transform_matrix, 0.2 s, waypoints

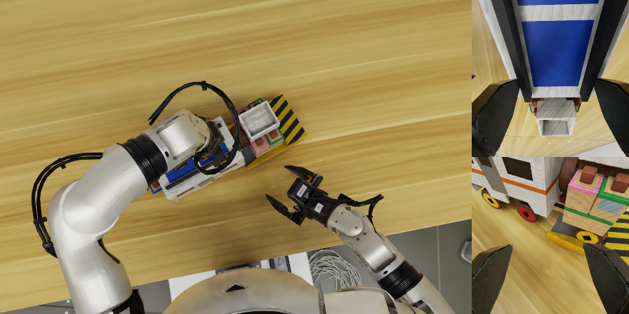R 211 -115 120, 63 57 -53, 70 -71 7, 64. L 300 -4 177, 11 -23 -97, 95 31 3, 64. Camera 126 -11 894, 19 -4 -98, -18 -98 0
right matrix: 0.340 0.700 0.628 0.211 0.418 -0.710 0.566 -0.115 0.843 0.070 -0.534 0.120; gripper: 0.064
left matrix: -0.295 0.949 0.113 0.300 0.920 0.314 -0.235 -0.004 -0.258 0.035 -0.965 0.177; gripper: 0.064

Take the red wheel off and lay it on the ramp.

right matrix: 0.337 0.630 0.700 0.211 0.348 -0.774 0.529 -0.081 0.875 0.065 -0.480 0.097
left gripper: 0.023
